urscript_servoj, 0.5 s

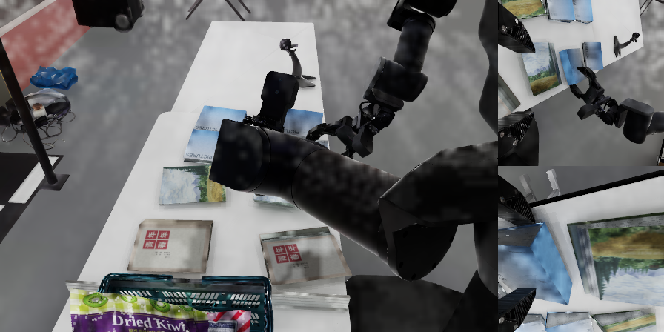R joints 3 -66 60 -127 -3 61 -26, 271 -341 34, 65 -15 -74, 72 -17 67, 84. L joints 100 136 84 -96 46 6 -57, 377 -11 280, -33 -73 -60, -91 41 1, 81. Camera 443 616 764, 2 -78 -63, -100 -3 0
servoj([0.0503, -1.1587, 1.0530, -2.2104, -0.0454, 1.0671, -0.4479]) # right
rq_move(40) # right
servoj([1.7439, 2.3689, 1.4662, -1.6778, 0.7962, 0.1020, -0.9911]) # left
rq_move(48) # left

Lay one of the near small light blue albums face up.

servoj([0.0554, -1.1681, 1.0552, -2.2316, -0.0541, 1.0804, -0.4233]) # right
rq_move(25) # right
rq_move(46) # left
